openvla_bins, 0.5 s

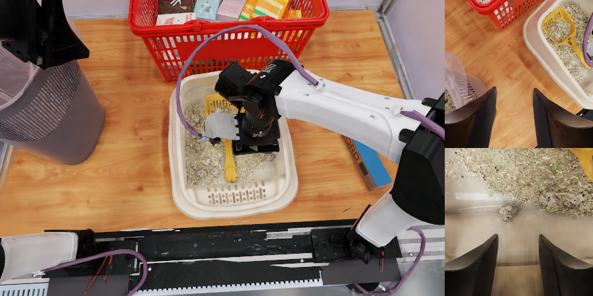R 103 -13 684, -4 36 93, -8 -93 35, 42. L -230 -161 434, 46 -33 82, 81 54 -24, 42. Camera 717, 0 -39 -92

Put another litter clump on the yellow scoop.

129 134 136 127 129 126 128 128 128 128 128 128 128 127
